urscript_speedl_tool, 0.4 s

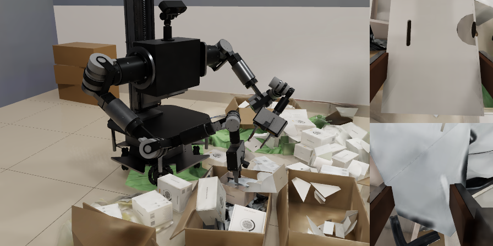R 233 742 1299, 11 99 -5, -38 0 -93, 37. L 342 644 1490, -57 77 -30, -75 -34 57, 63. Base. Camera 947, 0 34 94, 100 0 0

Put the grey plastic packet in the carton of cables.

speedl(in_tool([0.044, 0.145, 0.027, -0.02, 0.00, 0.20]), a=5) # right
rq_move(167) # right
speedl(in_tool([0.043, -0.016, 0.048, 0.00, 0.12, 0.06]), a=5) # left
rq_move(57) # left
set_base([0.000, 0.000, 0.000])
